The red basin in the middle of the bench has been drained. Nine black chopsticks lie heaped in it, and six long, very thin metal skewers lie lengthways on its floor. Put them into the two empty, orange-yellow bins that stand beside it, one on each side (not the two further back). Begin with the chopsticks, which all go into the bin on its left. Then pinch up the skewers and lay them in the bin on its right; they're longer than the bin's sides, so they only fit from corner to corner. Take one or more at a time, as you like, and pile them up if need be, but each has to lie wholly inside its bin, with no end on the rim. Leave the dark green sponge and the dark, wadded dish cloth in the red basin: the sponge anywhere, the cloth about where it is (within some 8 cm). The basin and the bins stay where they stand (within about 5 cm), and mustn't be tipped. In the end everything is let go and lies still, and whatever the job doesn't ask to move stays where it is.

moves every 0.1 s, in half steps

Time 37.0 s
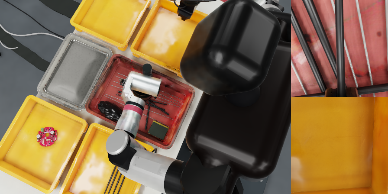C577 R548741402502600502550497587045e603691375 L499772312500600501554500584006e487687252

L501502497500502500495
L501502497500500500495
L499500498500500500495
L499486498
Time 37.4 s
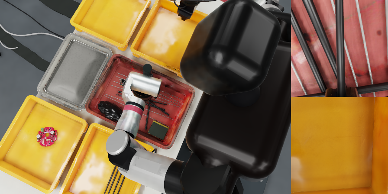C577 R548741402502600502550497587045e603691375 L499772311500600500555500584006e486686252

L499470498
L497440503
L495420504
L496408506
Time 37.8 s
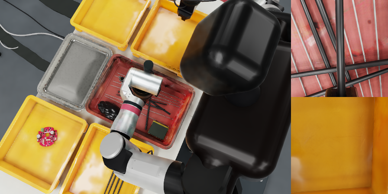C577 R548741402502600502550497587045e603691375 L499760311500600500555500584006e483682250

L495406504e480474494
L495426504e488484497
L497450503
L498476501
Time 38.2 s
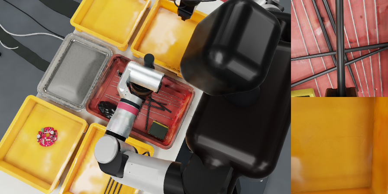C577 R548741402502600502550497587045e603691375 L499747311500600500555500583006e480679249

L499490503
hold
hold
L491498486500504500495
L484498470499510498495
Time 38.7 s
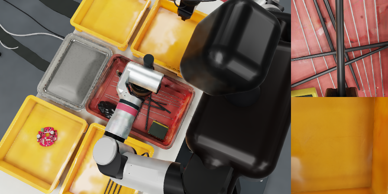C577 R548741402502600502550497587045e603691375 L498746309500600501557500582006e478677247

L471500436497522497495
L462500414497532497495
L451502395497544497495
L450502387496554495495
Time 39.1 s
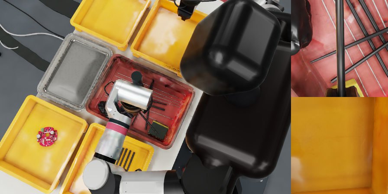C577 R548741402502600502550497587045e603691375 L489746291502600498579499562006e474673231

L446502382494558496495
L446502384493562499495e499466402
L447502381493564499495e507466406
L448502383493566499495
